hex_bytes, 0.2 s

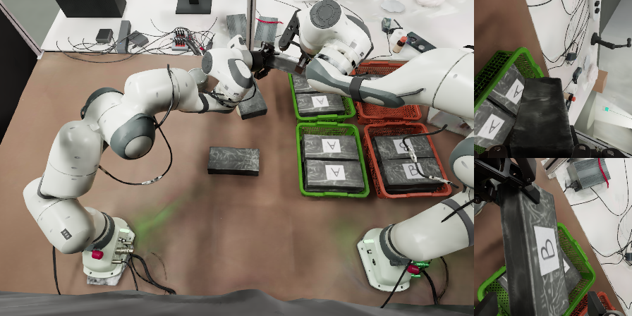R 245 708 752, 13 85 51, 50 -50 71, 88. L 143 800 833, 70 48 53, 20 -85 49, 49. Camera 1095, -1 90 44, 100 1 0

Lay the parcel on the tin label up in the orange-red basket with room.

8117AF8EC72F86A79C01485B85B8358E08CD810E55
